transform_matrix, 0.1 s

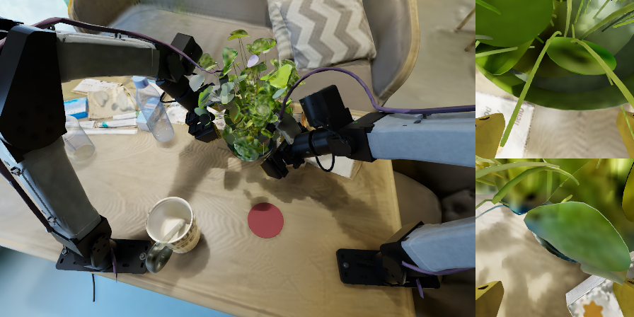R 257 -76 68, 32 56 -76, 83 -55 -5, 94. L 342 80 85, 5 -56 -83, -100 -3 -4, 94. Camera -81 2 555, 54 3 -84, 4 -100 -1
right matrix: 0.449 0.833 0.323 0.257 0.618 -0.551 0.561 -0.076 0.646 -0.053 -0.762 0.068; gripper: 0.094
left matrix: 0.006 -0.999 0.050 0.342 -0.831 -0.033 -0.556 0.080 0.557 -0.038 -0.830 0.085; gripper: 0.094

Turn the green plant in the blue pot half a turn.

right matrix: 0.109 0.994 0.017 0.277 0.714 -0.090 0.694 -0.091 0.692 -0.064 -0.719 0.084
left matrix: 0.370 -0.852 0.369 0.321 -0.644 -0.522 -0.559 0.072 0.669 -0.030 -0.742 0.098
